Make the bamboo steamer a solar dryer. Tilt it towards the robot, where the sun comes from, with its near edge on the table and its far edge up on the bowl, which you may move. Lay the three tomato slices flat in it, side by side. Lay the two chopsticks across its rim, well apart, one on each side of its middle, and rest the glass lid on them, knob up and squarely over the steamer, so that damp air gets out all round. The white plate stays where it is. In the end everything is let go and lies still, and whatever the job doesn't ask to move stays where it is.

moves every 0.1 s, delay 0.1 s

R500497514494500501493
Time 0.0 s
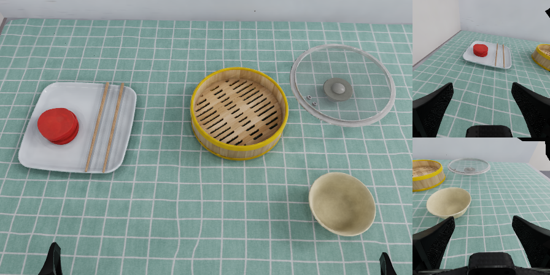C561 R587645272511543589599493491100 L424642275488536592598492516100

R500494529488501502493
R500488537488501502500
R500483544488501502492
R500486544486501503492
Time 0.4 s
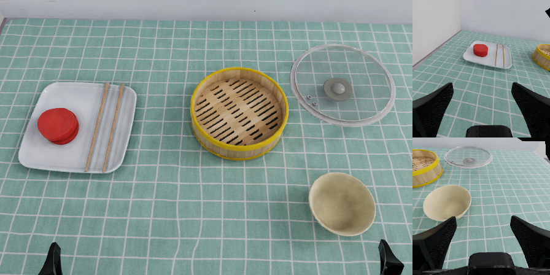C561 R587645279511556582599494491092 L424642275488536592598492516100

R500489538487501502495
R498495531485502505490
R496501525481504509490
R493506517480506513484
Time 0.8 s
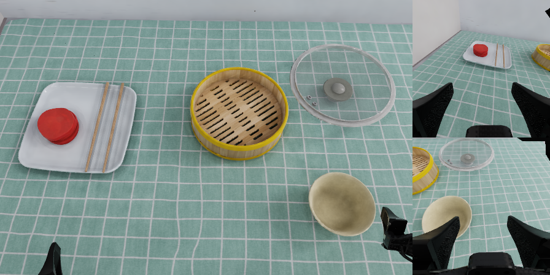C561 R587641291509569572599497490080 L424642275488536592598492516100

R492508510480507515489
R492512501482508516484
R491513496483509517489
R491514493485509516484
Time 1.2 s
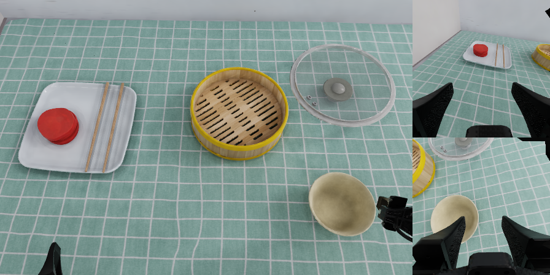C561 R584644294501584555597511480060 L424642275488536592598492516100

R492511493487508514489
R494509494489506512494
R496506497493504508500
R496505498494503507489
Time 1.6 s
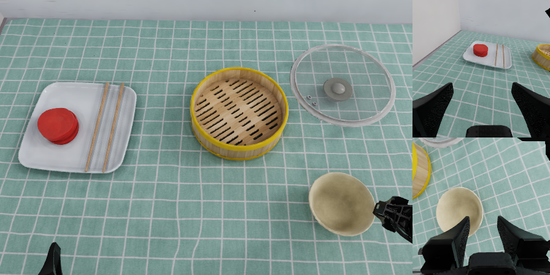C561 R581647291492590544592523469047 L424642275488536592598492516100

R496505498494503507489
R496506497493504509494
R495507496492504509500
R497505497494503506500
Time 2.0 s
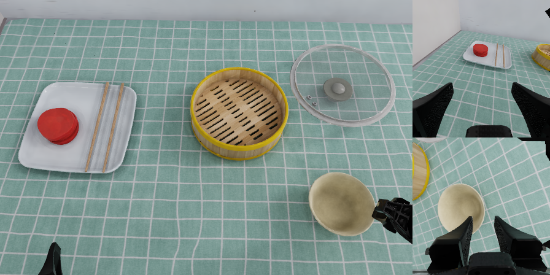C561 R580649290487591539589528464037 L424642275488536592598492516100

R498502499497501503500
hold
hold
hold
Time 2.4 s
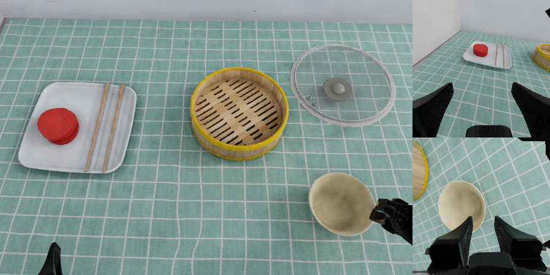C561 R579650289484592536587530461037 L424642275488536592598492516100

R499510505
R498517508499501501500
R498520510
R498519508
R499514505
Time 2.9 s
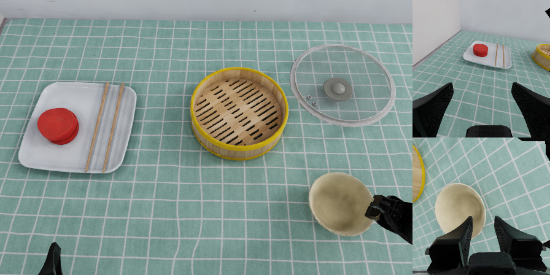C561 R579654292483592535585531459037 L424642275488536592598492516100

R498512503
R498511503
R498511502
R498511502
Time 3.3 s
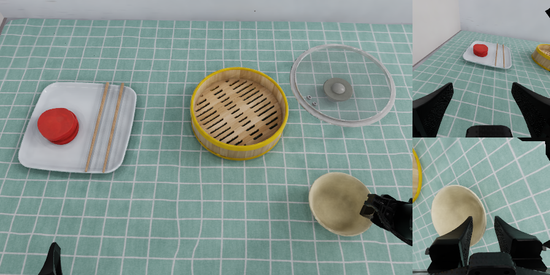C561 R578657293483592535585532459037 L424642275488536592598492516100

R498511502
R498511502
R499510501
R499507500
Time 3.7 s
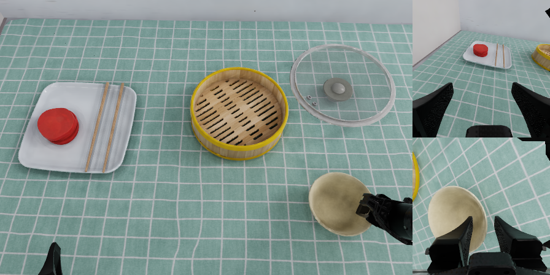C561 R578660295483592535585532459037 L424642275488536592598492516100

R500505499
R500503498
R500503498
R500503498
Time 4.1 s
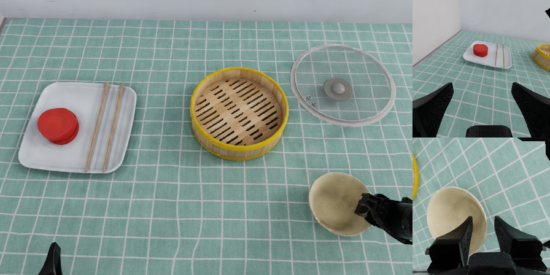C561 R578661295483592536585532459037 L424642275488536592598492516100

R500503498
R500502498
R500502499
hold
hold
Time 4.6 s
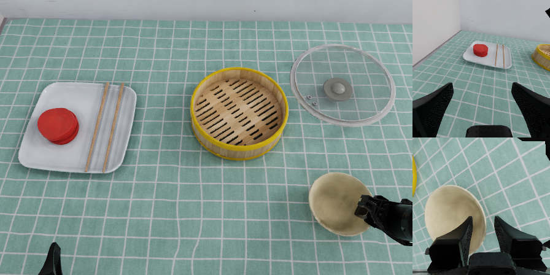C561 R578661294483592535586531459037 L424642275488536592598492516100

hold
hold
R499500500500501500464
R499500500500501500464
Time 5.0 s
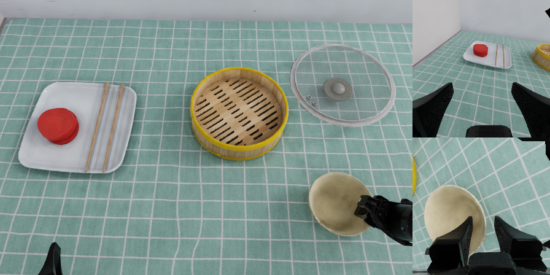C561 R578661294483592535586531459037 L424642275488536592598492516100

R500500500500501500478
R501500500500501500495
R501500500499501500495
R501500499499501500495
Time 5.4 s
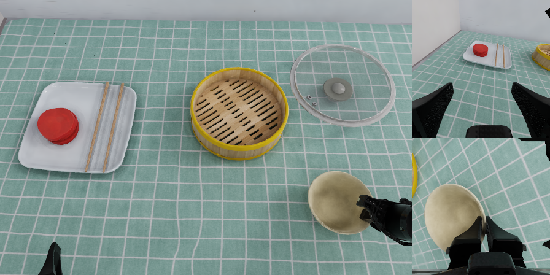C561 R577661295483592536586531459006 L424642275488536592598492516100

R500486500
R500471500500500499495
R500473500
R499480502
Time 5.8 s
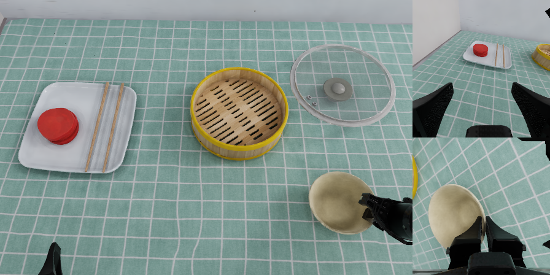C561 R578659294484593533586530458006 L424642275488536592598492516100

R499487505
R499489507504499500495
R499489507504499500495
R499489507504499501495
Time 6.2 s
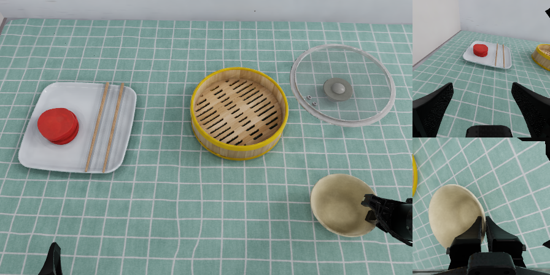C561 R578657292485594532586529457006 L424642275488536592598492516100

R499491506503500501495
R498494504
R499497502
hold
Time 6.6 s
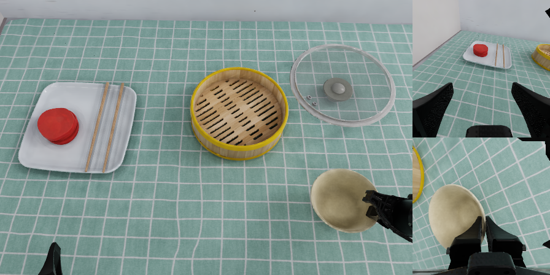C561 R578655294484593534586530459006 L424642275488536592598492516100

hold
hold
hold
hold
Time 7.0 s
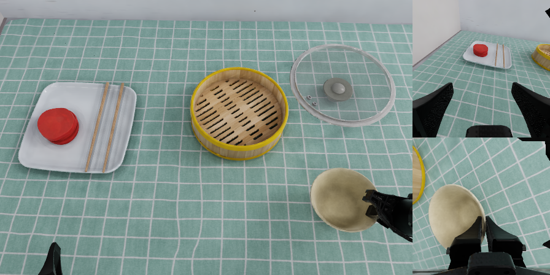C561 R577655294484592535586530459006 L424642275488536592598492516100

R485499502500499500495
R470498503501499501495
R461497505
R460496507502500501495
R460496508
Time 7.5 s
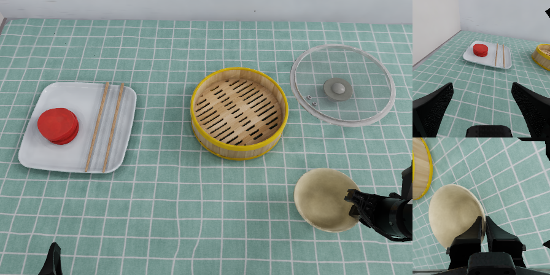C561 R568654294481592534586532460006 L424642275488536592598492516100

R460496509502500501495
R459498509
R458499509502500501495
R459500509
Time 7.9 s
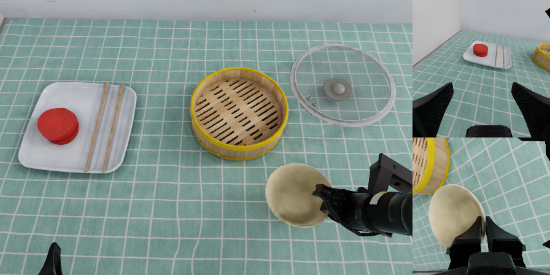C561 R555652296480592534586533462006 L424642275488536592598492516100

R459499510502500501495
R458499511
R457499511503499501495
R456499512503499501495
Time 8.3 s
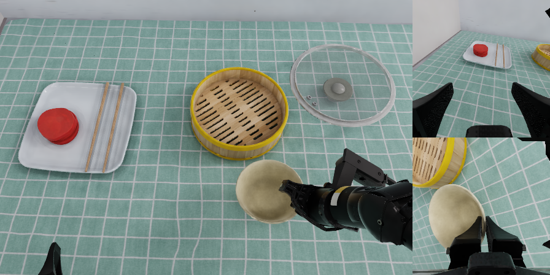C561 R542652298479592534587534463006 L424642275488536592598492516100

R456499513503499501495
R456499514503499502495
R457500515503499502495
R457501516502499502495
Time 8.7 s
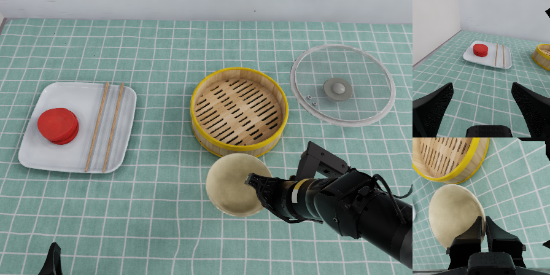C561 R526651302477591535587535465006 L424642275488536592598492516100

R457501517
R458502520502499501495
R460503522
R462504523503498501495
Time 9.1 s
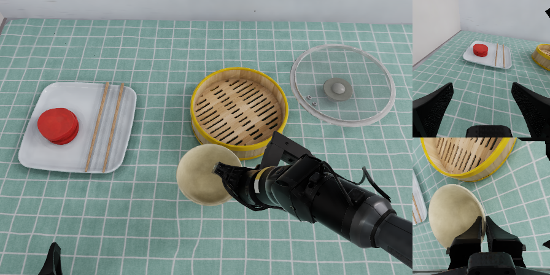C561 R512652307475590536586537466006 L424642275488536592598492516100

R464505526503498501495
R465506528503498501495
R468506528
R478505521
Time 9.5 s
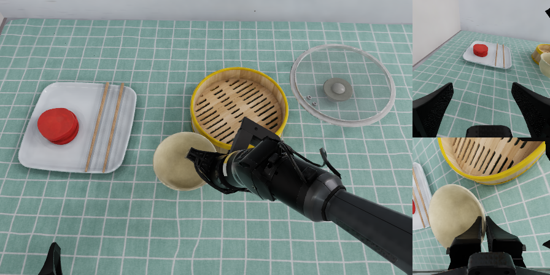C561 R500653315474589536586539468006 L424642275488536592598492516100

R482505518
R484506516502499501495
R484506516
R486505514
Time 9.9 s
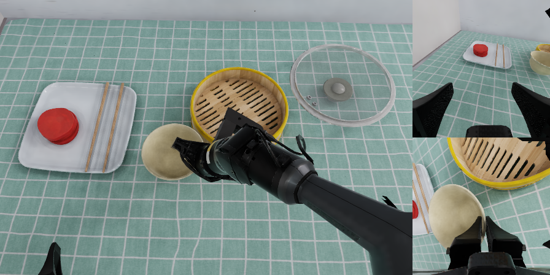C561 R495656321473589536587539468006 L424642275488536592598492516100

R489503511
R492504508
R495506506
R496507506
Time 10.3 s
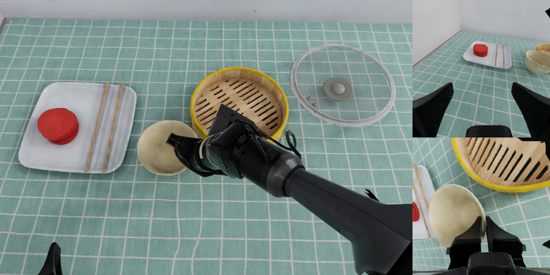C561 R492657324473589537586539468006 L424642275488536592598492516100

R495508506
R494507507
R494504507503499501495
R494501507503499502495
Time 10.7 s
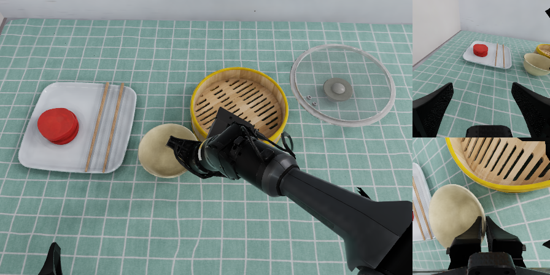C561 R492661324474590535587537468006 L424642275488536592598492516100

R495498506503499502495
R495497505503499502495
R495497505503499502495
R495497506503499502495
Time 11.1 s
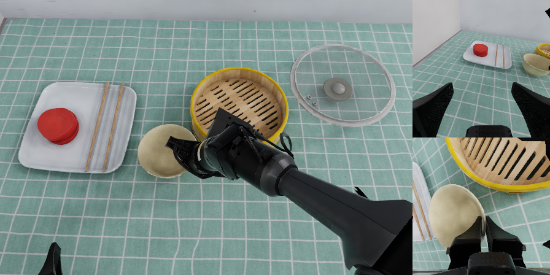C561 R492661324474590535587537468006 L424642275488536592598492516100

R496498505503499501495
R498499503
hold
hold
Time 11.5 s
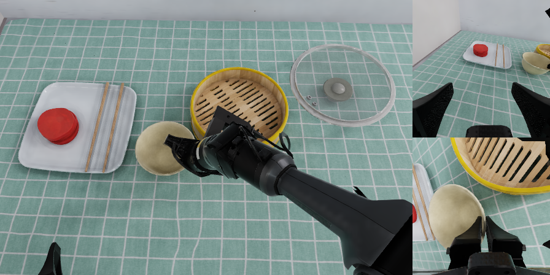C561 R490661325472589537586540469006 L424642275488536592598492516100

hold
hold
hold
hold
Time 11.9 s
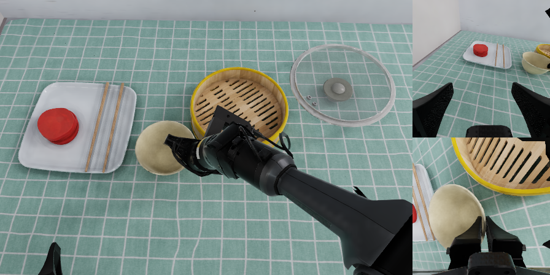C561 R491661326473588538587540470006 L424642275488536592598492516100

R500500500500500500523
R500500500500500500523
R501501499499500500517
R503503497
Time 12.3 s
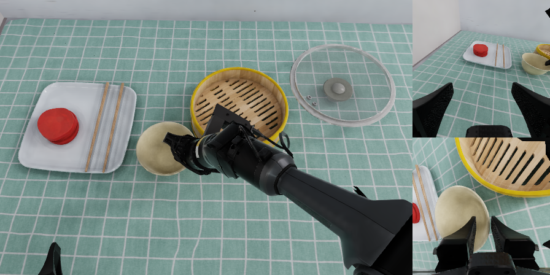C561 R490660326471588539586541470027 L424642275488536592598492516100

R503504496
R503504496
R503504496
R502504497
R502503498
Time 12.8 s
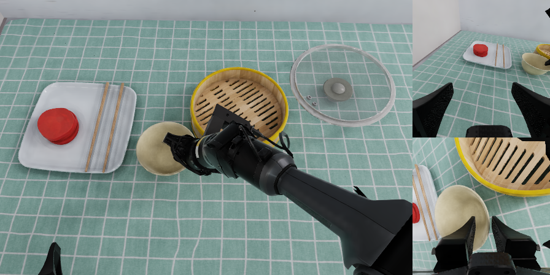C561 R490660326472588538586541470028 L424642275488536592598492516100

R502502498
R501502499
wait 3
R504484497
R507467494
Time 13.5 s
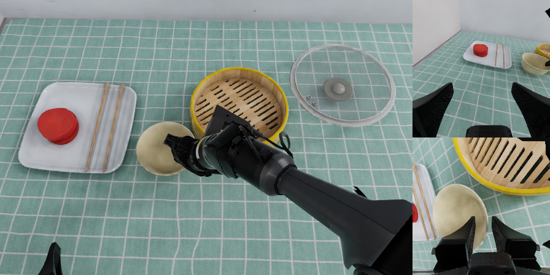C561 R490660326472588538587540470028 L424642275488536592598492516100

R512465496500500499500
R515470501501501498500
R525483511500501495500
R534490518500502492500
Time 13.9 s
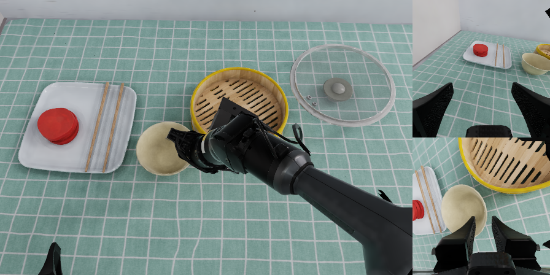C561 R494651324474589536587538469028 L424642275488536592598492516100

R531493519501501493500
R533495520502501492508
R535495521502500492508
R539495524502501490505
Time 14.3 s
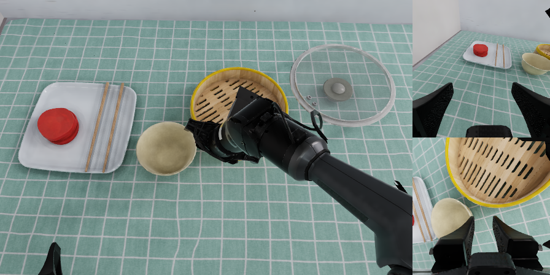C561 R504651328482592535590530468033 L424642275488536592598492516100

R530495520501501493500
R531496520501501492500
R534499520501500491500
R535501520501500491500
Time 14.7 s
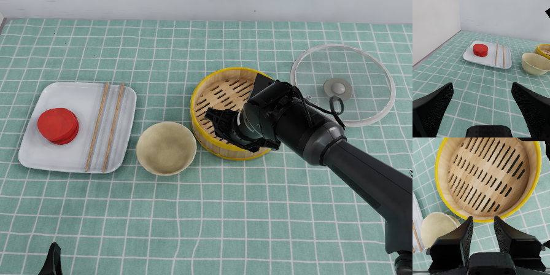C561 R514649333489593536591523467035 L424642275488536592598492516100

R538503522500501490505
R540504523500501490505
R540504523500501489500
R532503518500501491500
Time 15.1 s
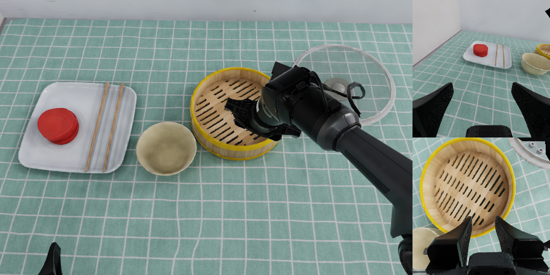C561 R526649339498593535593515466040 L424642275488536592598492516100

R528503516500501492500
R524503514500501493500
R523503514500501494500
R521503513500501494500
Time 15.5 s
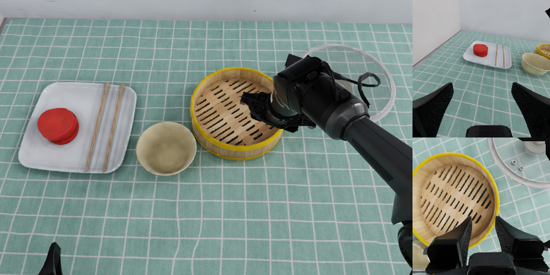C561 R534649343505594535594508466040 L424642275488536592598492516100

R517502511500500495500
R514502509500500496500
R513502508500500496500
R512502509500501497500
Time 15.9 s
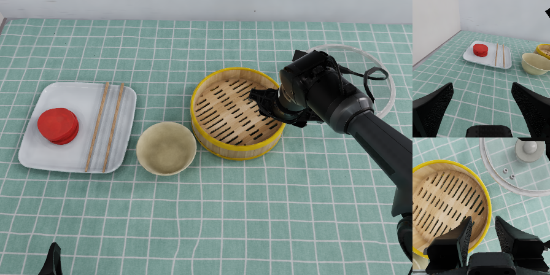C561 R539649345509594534594504466040 L424642275488536592598492516100

R512503509500501497500
R512503508500501497500
R510503506501500497500
R507502505
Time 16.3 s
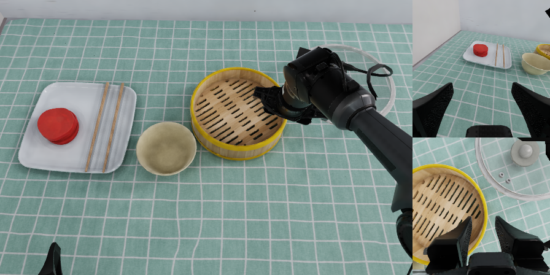C561 R542649346511593534594502465040 L424642275488536592598492516100

R505502504
R504502504
R504502504
R504502504
R503503503
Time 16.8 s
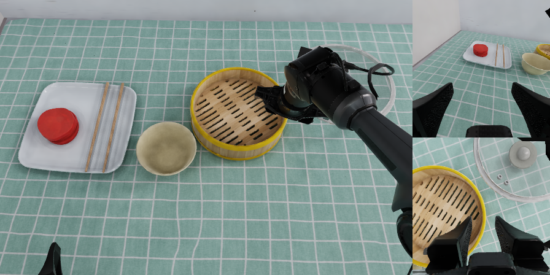C561 R543649347512593534594501465040 L424642275488536592598492516100

R502502503
R500502502
hold
hold
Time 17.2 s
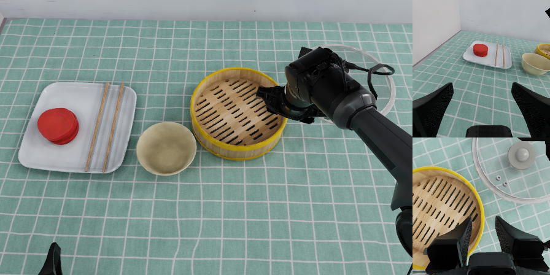C561 R544650347513593534594500465040 L424642275488536592598492516100

hold
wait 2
R499510501
R499518501
R499523500
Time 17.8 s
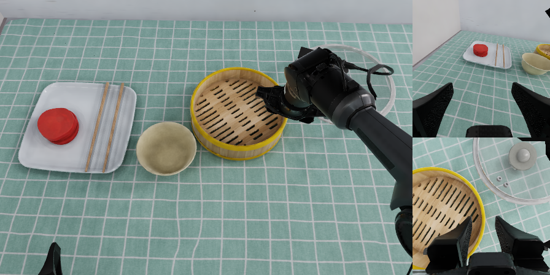C561 R543651348512593535594501466040 L424642275488536592598492516100

R500523499
R499515499
R499511499
R499510499
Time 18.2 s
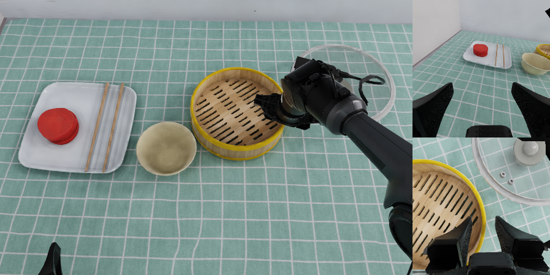C561 R543657348512593535594500466040 L424642275488536592598492516100

R499511498
R499512498
R499512498
R499511498
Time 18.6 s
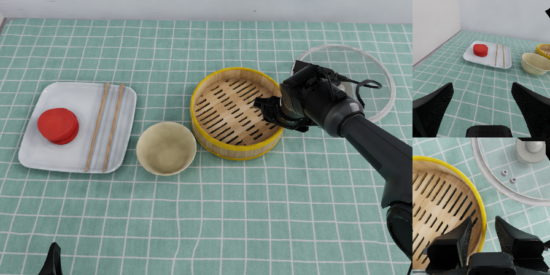C561 R543660348512593535594500466040 L424642275488536592598492516100

R499509498
R499506498
R499504498
R499503497
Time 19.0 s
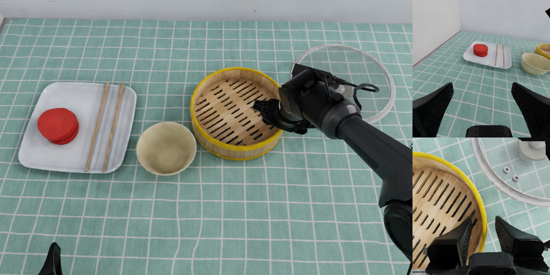C561 R544662348512593535594500466040 L424642275488536592598492516100

R499502497
R499502498
R499501499
R499500499
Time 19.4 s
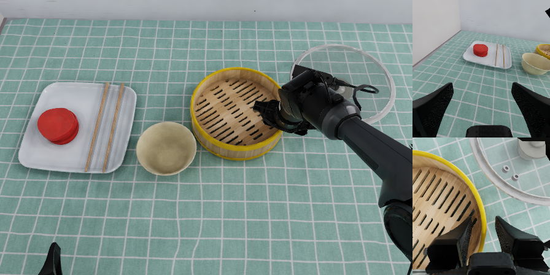C561 R544662348513593535594500465040 L424642275488536592598492516100

R499500499499500500461
R500500499499500500461
R500500499499500500475
R500500499500501500490
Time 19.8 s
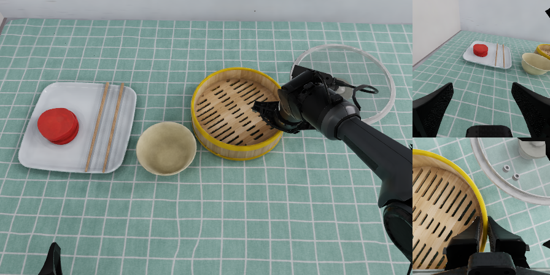C561 R543662348512593535594500466011 L424642275488536592598492516100

R500500499500501500490
R500500499499501500490
R500483499
R500466499
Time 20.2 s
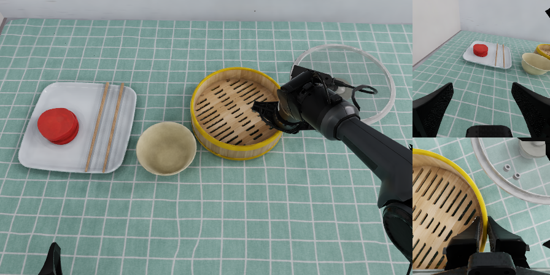C561 R543662348512593535594500465011 L424642275488536592598492516100

R500469500
R499475503
R497480506504499502490
R496482507505499503490
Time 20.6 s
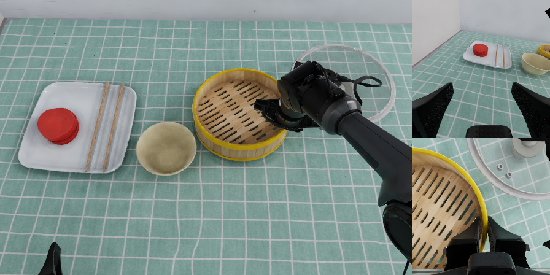C561 R544659346516594530593496465011 L424642275488536592598492516100

R496483507505499503490
R496483507505500503490
R496484507505500503490
R497488506504500502490
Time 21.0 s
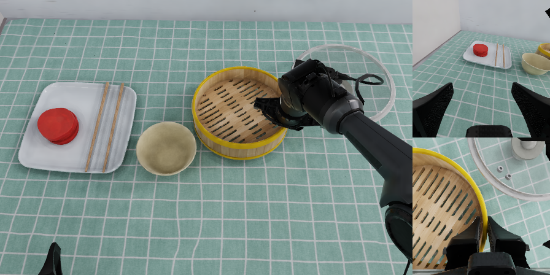C561 R544658346515594530594496465011 L424642275488536592598492516100

R498493505503500501490
R499498503
hold
hold
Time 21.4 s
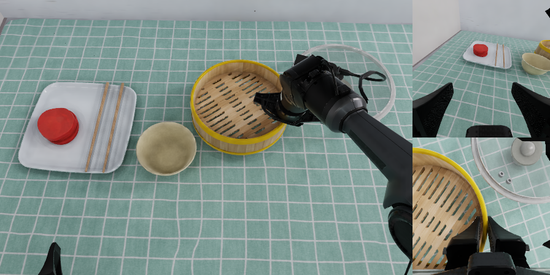C561 R543655347513593534594499465011 L424642275488536592598492516100

hold
hold
R500484498502500500490
R499467497503500501490
R492457485504498501490
